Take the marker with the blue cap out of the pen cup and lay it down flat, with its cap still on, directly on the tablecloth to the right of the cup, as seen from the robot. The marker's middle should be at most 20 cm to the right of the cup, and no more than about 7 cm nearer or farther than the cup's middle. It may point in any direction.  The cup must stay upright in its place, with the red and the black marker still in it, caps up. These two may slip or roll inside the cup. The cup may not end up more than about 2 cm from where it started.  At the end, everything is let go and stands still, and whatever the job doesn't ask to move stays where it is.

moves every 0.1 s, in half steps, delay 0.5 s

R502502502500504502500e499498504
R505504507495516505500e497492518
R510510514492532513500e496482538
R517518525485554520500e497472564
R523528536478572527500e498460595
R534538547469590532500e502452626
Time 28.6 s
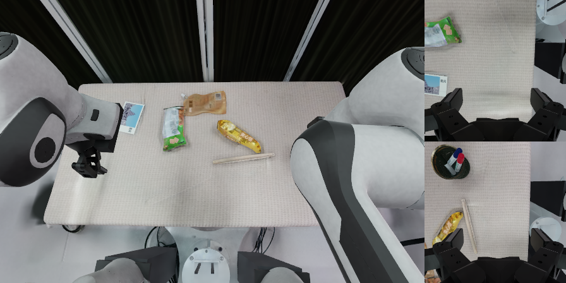C568 R559628286499600500499500400085e556545168 L439630291499600498496498400085e431545174

R544546559462604537500e510450653
R557554567456616538500e519454673
R570562571450624539500e530464684
R585568571446628541500e541476690
R595574570442630540500e551490687
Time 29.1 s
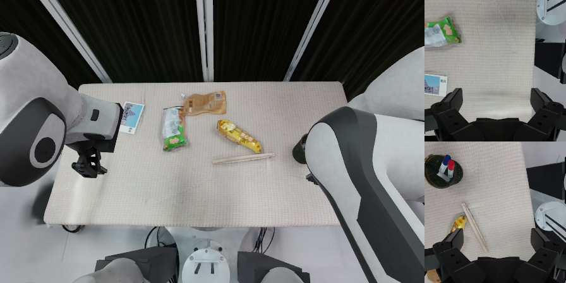C568 R562630289488599497467493406085e556543175 L439630291499600498496498400085e431545174

R606578566440628538500e562504683
R612582561440624536500e570518672
R614582553442616534500e572528656
R609582542445606532500e573536638
R600576533451594529500e569540619
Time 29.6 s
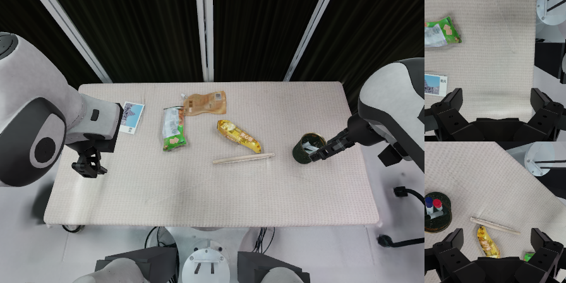C568 R574639298463593493420464452085e559538197 L439630291499600498496498400085e431545174

R587568527458580526500e562540598
R568554522467562521500e553536577
R544536519475542517500e539528554
R522518515486524512500e525520536
R504506515493512509500
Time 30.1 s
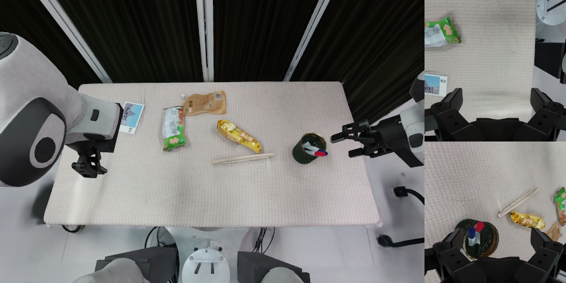C568 R597655306441581503426445539085e570540223 L439630291499600498496498400085e431545174

R496498514495508507500
R494498511497506508500
R495498509497504508500
R497502508499502506500
R499506504
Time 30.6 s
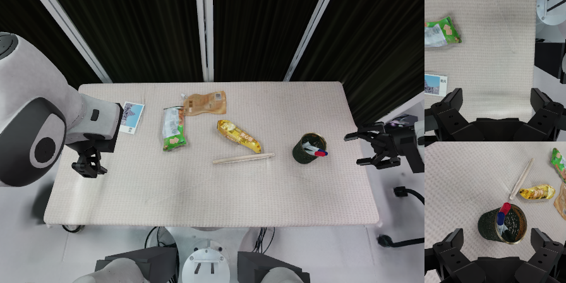C568 R607662308437577508444448564085e577544233 L439630291499600498496498400085e431545174

R502506502
R502504500
hold
hold
hold
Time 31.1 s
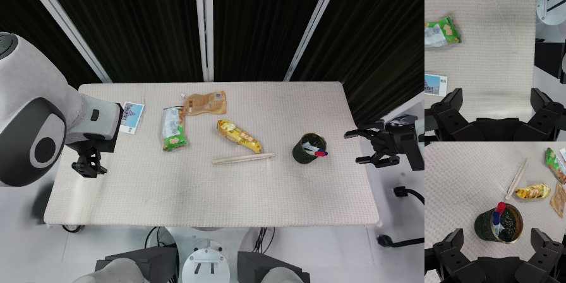C568 R607662309435576508447447566085e578545234 L439630291499600498496498400085e431545174

hold
hold
hold
hold
hold
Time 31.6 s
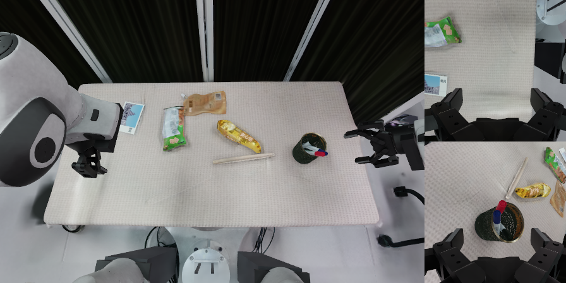C568 R607662309435575508447447566085e578545235 L439630291499600498496498400085e431545174

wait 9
R490506501498494500460
R480514501498488500460
R467528503496484499460
R461540502496482497463
R468544499494484497477
R474550498494488497489
R484550498495490495500
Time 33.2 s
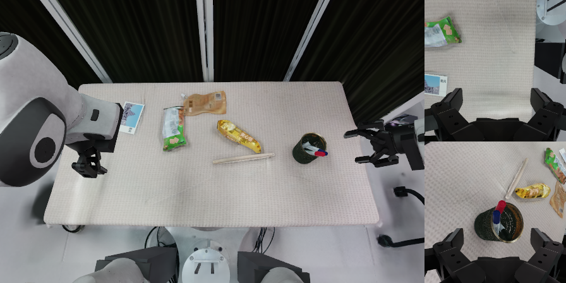C568 R606662310434575508446446565070e578545235 L439630291499600498496498400085e431545174

R490550497497494493500
R496544497497496493500
R496540499497496493500
R496536499499498496500
R494536501
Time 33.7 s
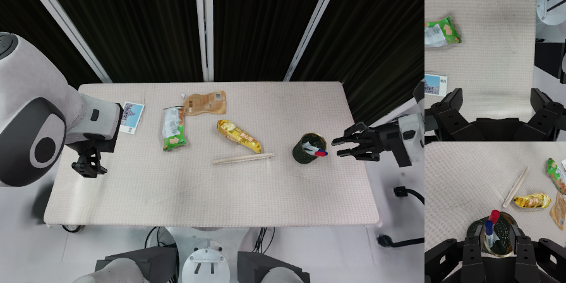C568 R599665310433574502442446561034e577546237 L439630291499600498496498400085e431545174

R496536501
R495534503
R495534505
R497530508
R499528508
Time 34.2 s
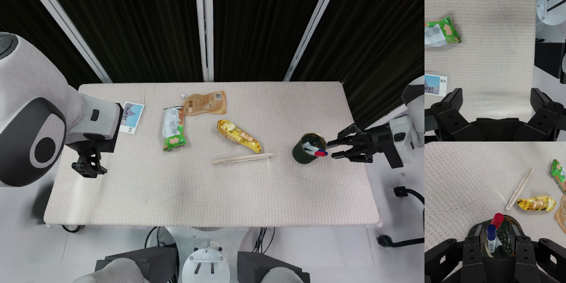C568 R597669310433574500441447560034e577547238 L439630291499600498496498400085e431545174

R501524508
R503524507
R503520507
R502514502
R502506502
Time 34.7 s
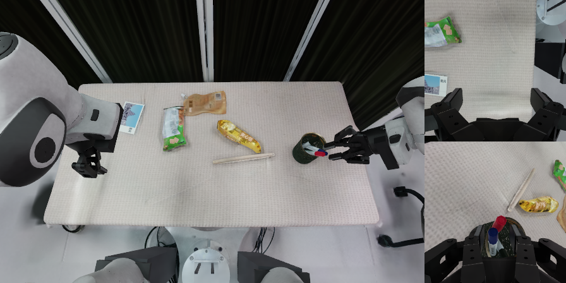C568 R595671309433575500440447560034e577547239 L439630291499600498496498400085e431545174

hold
R504496501
R504494501
R504494501
R502494502
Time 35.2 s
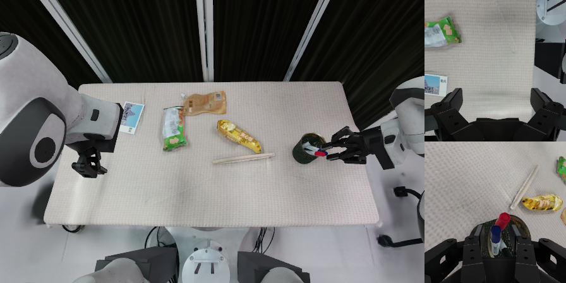C568 R595674310435576500440448560034e577548240 L439630291499600498496498400085e431545174

R502494502
R500494502
R500496502
hold
hold
hold
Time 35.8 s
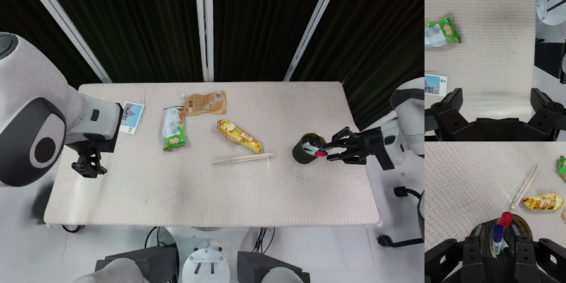C568 R596674310435576500440448560034e578548241 L439630291499600498496498400085e431545174

R498498498
R498498498
R498498498
R498498498
R498498498
R498498498
R498498498
R498498498498500500466
R498498498498500500466
R500498498498500500467
R500498498498500500481
R500498498498500500485
R500498498498500498485
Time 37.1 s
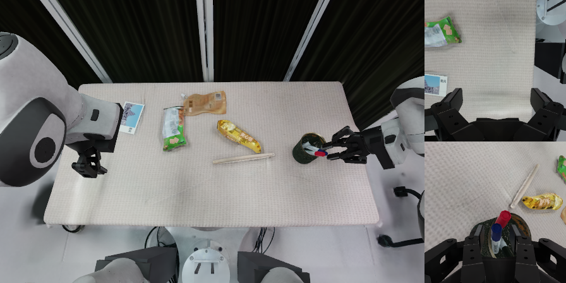C568 R596674310434576500440448560033e578548241 L439630291499600498496498400085e431545174

R500500498498500498485
R500500498
R500500498
hold
hold
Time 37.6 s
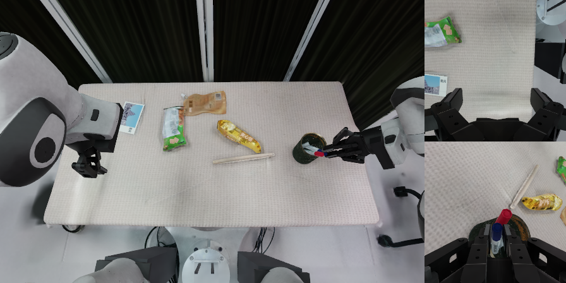C568 R595674310434575500440448560015e577548241 L439630291499600498496498400085e431545174

R503494494
R503488490
R507476483
R508464475
R511448467
R512436459
R513422453
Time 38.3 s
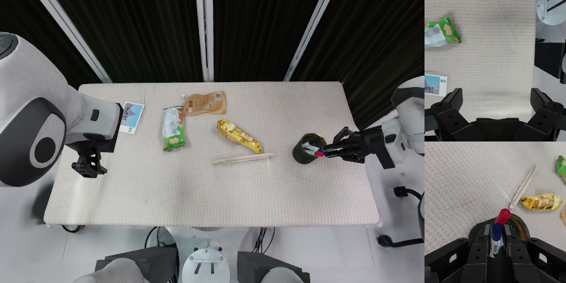C568 R596673310435576500440448561015e577547240 L439630291499600498496498400085e431545174

R511412449
R511406451
R509406453
R508418459
R505432464
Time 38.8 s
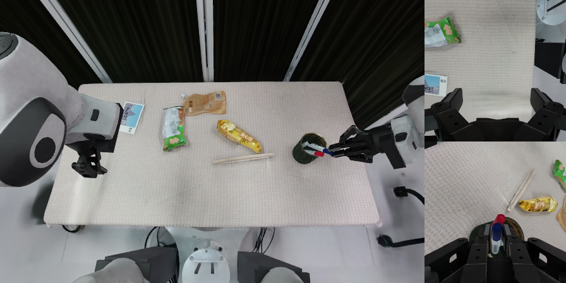C568 R598664307435576500440448561015e575544234 L439630291499600498496498400085e431545174

R504456472
R503472478
R503490482
R502500486
R502504488
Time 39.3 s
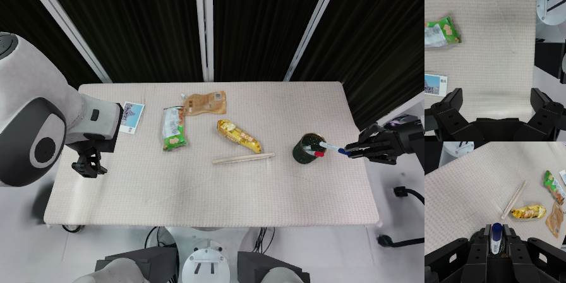C568 R600647301435576500440448561015e572540223 L439630291499600498496498400085e431545174

R502506488
R502506488
R501504490
R501502494
hold
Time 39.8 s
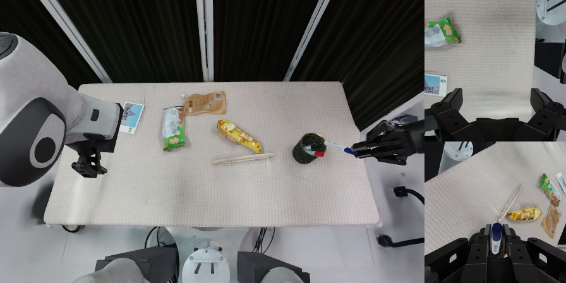C568 R600642300435576501440448561015e571539219 L439630291499600498496498400085e431545174

hold
hold
hold
R508506501507498497490
R514510502511496492490
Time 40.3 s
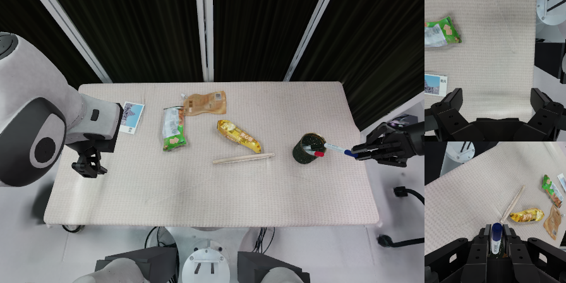C568 R600643298435576499439449561015e571539219 L439630291499600498496498400085e431545174

R528522504521492483490
R537532507530488474490
R543542508537486467490
R543548508542486464490
R542550506542484462490
R538552505544484462490
R536552505544484462490
R531552509544484462490
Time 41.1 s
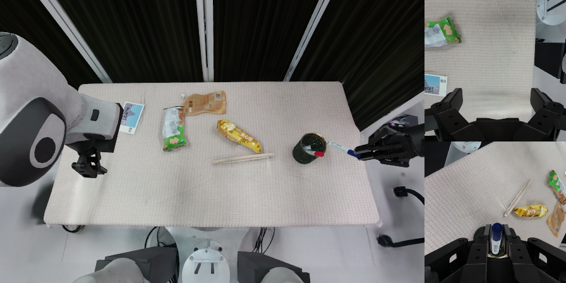C568 R605647299442582505432449553015e570539217 L439630291499600498496498400085e431545174

R526554514546486464490
R522556517546486464490
R520560517546488464490
R520562513544488464490
R523570509542488464490
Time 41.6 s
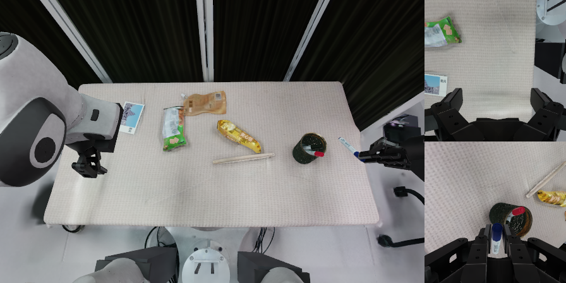C568 R613655299460590519418456536015e568538212 L439630291499600498496498400085e431545174

R527574508538488463490
R526564504524492471490
R528572504518494470490
R525558506511498477490
R527570508518496474490
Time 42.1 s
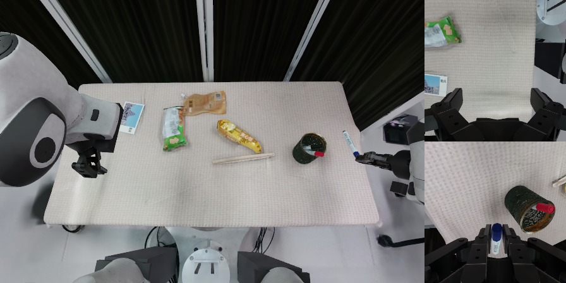C568 R617666302478587545406469514015e567538212 L439630291499600498496498400085e431545174

R529582510520494473490
R531594513522494471490
R529584512515496478490
R529580510509498481490
R529572512506498485490
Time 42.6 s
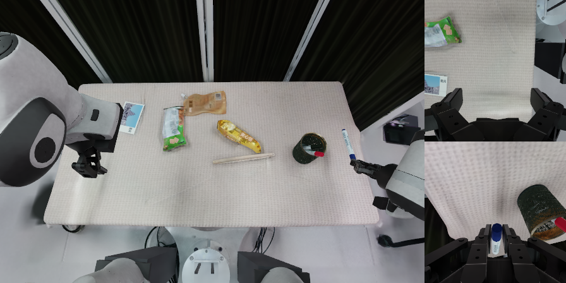C568 R618675301487580558402482504015e570539220 L439630291499600498496498400085e431545174

R526564514508500487490
R525554512506502489490
R525550508503502490490
R525544508503504492490
R525540508503504492490
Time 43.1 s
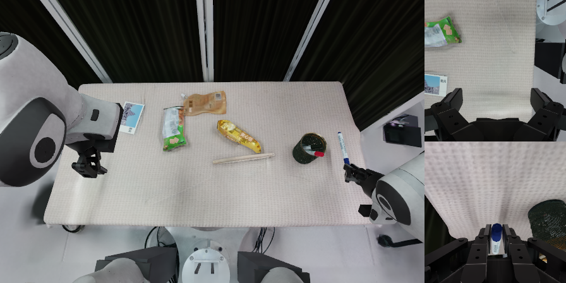C568 R619687302494574567400494498015e573543230 L439630291499600498496498400085e431545174

R523540505503504492490
R523538505501504494490
R523538505501504494490
R523540505501504494490
R523534505501504494490
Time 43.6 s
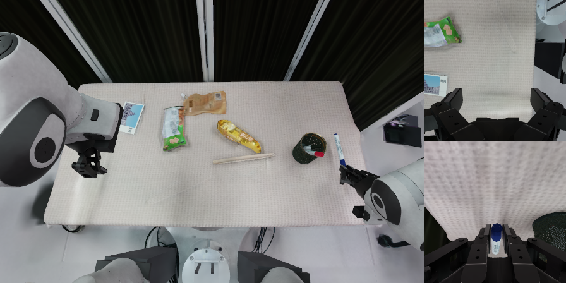C568 R619692302495572569400497496015e576546237 L439630291499600498496498400085e431545174

R521530505501504494490
R521526505499506494490
R521522505501506494490
R521520505501506494490
R520520505499504496490
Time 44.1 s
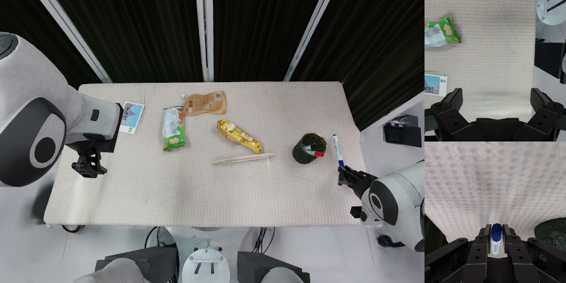C568 R619695302495571570400498495015e577547240 L439630291499600498496498400085e431545174

R518520505
R514516502
R508510501
R504504501
hold
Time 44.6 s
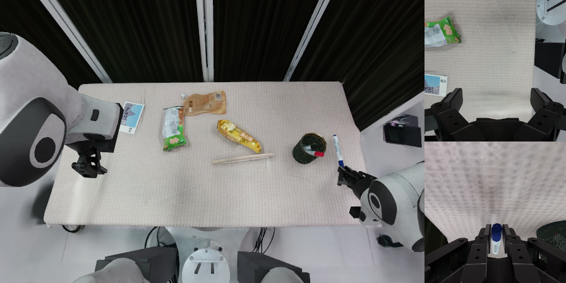C568 R620696303497571570400499496015e578548241 L439630291499600498496498400085e431545174

R498492500
R498492500
R498492500
R496492499
R496492499
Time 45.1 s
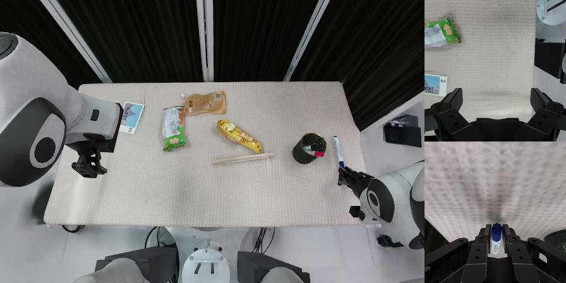C568 R622700303498572569400500497015e579550244 L439630291499600498496498400085e431545174

R496492499
R496492499
R496492499
R496494497
R496496497
R495498495
R495500495
R497500495
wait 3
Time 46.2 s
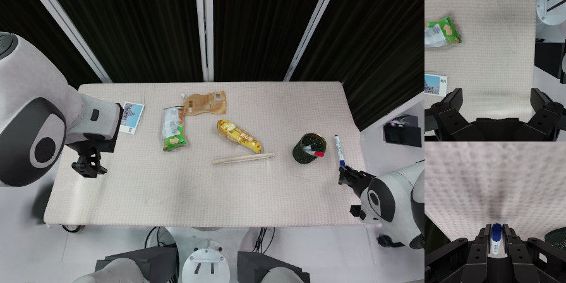C568 R622699304498572570400500498015e579550244 L439630291499600498496498400085e431545174

hold
R502502500500500500521
R502502500500500500521
R502502500500500500521
R502502500500500500514
hold
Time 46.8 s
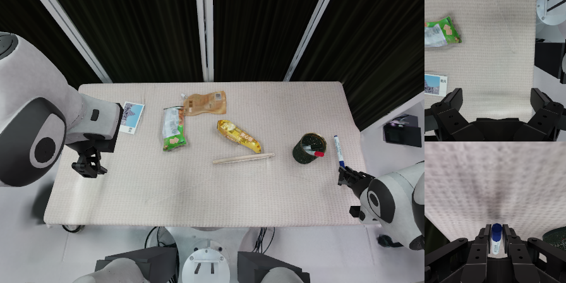C568 R622698303498572570400500498015e579550243 L439630291499600498496498400085e431545174

hold
hold
hold
hold
hold
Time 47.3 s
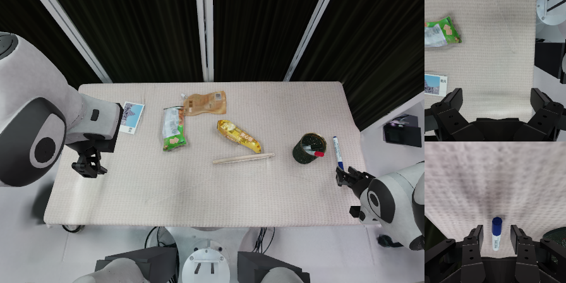C568 R622698303498572570400500498036e579550243 L439630291499600498496498400085e431545174

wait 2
R501484496500500500515
R501466492500500500515
R500432484500500500540
R496400471500500500538
R491382462500500502534
R488374456500500502522
R486386458500500502511
R486404460
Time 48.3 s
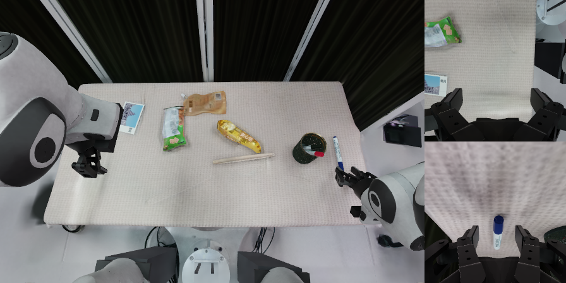C568 R623697303499571570400500498049e578549241 L439630291499600498496498400085e431545174

R485432465
R486454472
R487476478
R490490484
R494496487
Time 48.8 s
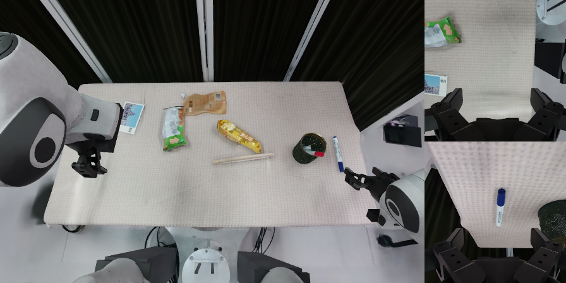C568 R624680298499571570400501497085e573541224 L439630291499600498496498400085e431545174

R496500489
R497498490
R497498490
R497498492
R497496495
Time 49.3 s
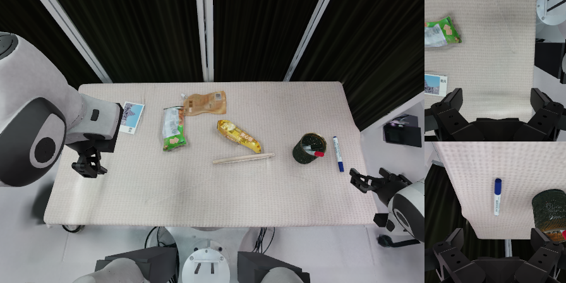C568 R623672296499570571400501497085e569538213 L439630291499600498496498400085e431545174

R496496497
R496496499
hold
hold
hold
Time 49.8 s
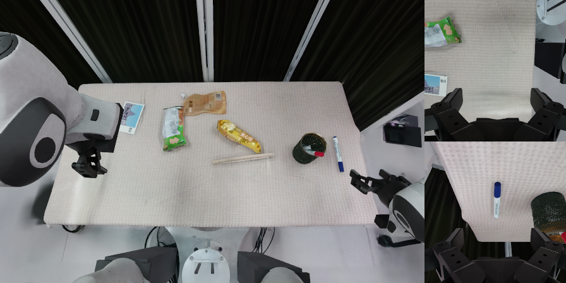C568 R623673294498572570400500498085e569538212 L439630291499600498496498400085e431545174

hold
hold
hold
hold
hold
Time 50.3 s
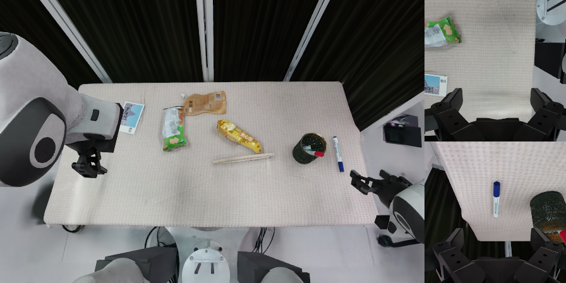C568 R622672294498572570400500498085e568538211 L439630291499600498496498400085e431545174

hold
hold
hold
hold
hold
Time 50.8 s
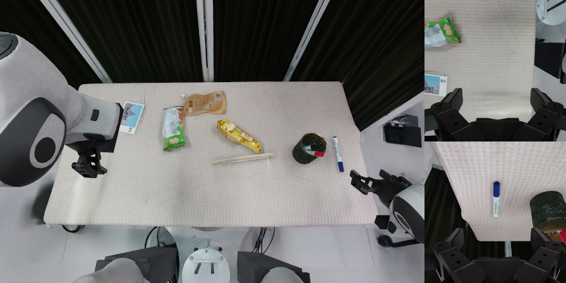C568 R622672294498572570400500498085e568538211 L439630291499600498496498400085e431545174

hold
hold
hold
hold
hold
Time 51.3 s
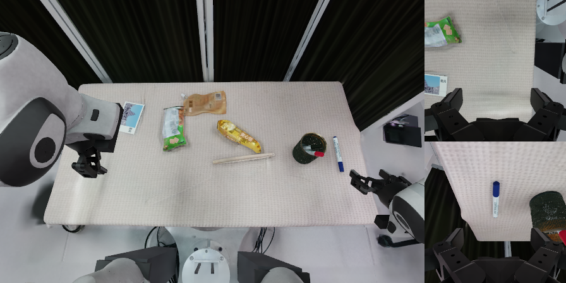C568 R622672294498572570400500497085e568538211 L439630291499600498496498400085e431545174

done
